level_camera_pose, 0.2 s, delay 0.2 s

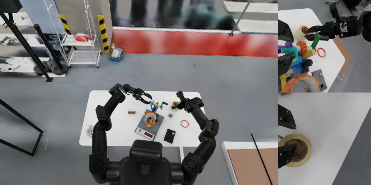R 367 1314 739, -26 87 43, 85 0 52, 35. L 122 1138 685, 79 60 -12, -41 39 -83, 27. Camera 1399, 2 83 56, 100 -2 0
R592828435474587543585500552035 L531784421579560488459539417027

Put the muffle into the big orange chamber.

R591832436474587542585500552035 L531784421579560488459539417029
